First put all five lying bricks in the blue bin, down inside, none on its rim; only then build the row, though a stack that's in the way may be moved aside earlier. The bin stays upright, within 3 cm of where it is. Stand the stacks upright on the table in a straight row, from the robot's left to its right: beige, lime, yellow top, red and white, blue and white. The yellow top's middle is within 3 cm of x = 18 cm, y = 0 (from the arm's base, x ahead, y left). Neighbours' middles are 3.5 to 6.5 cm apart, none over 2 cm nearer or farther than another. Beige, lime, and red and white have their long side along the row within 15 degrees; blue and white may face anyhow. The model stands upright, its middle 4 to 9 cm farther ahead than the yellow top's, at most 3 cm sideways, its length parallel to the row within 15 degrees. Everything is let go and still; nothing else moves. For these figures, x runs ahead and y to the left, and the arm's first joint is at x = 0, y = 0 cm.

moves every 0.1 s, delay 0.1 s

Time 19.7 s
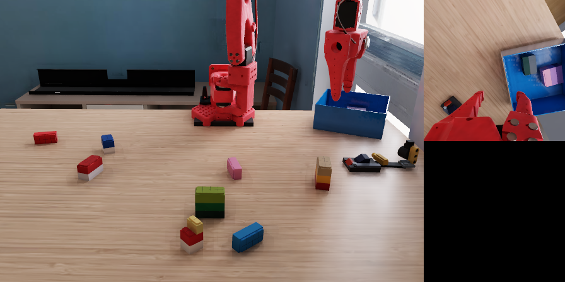C524 R546547393501600500436500423039

R465498458500524499500
R461498460500524500500
R457497465500523500500
R455498468500523500500
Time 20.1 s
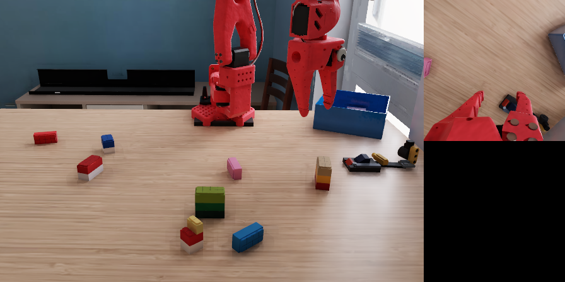C524 R531547376501600500415500447039

R452499473500523500500
R449499477500523500500
R462507485500517500500
R475515493500511500500
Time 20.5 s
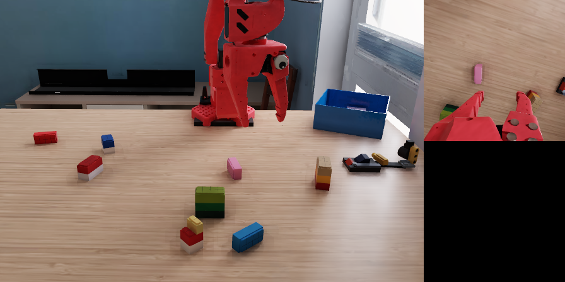C524 R512547365501600499403500474039

R487520497500506500500
R495522500501503500500
R498513501
R498503501
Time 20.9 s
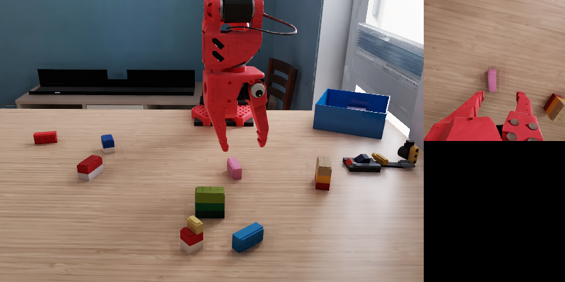C524 R507554364501600499402500480039

R498500500
R498500500
R498499499
hold
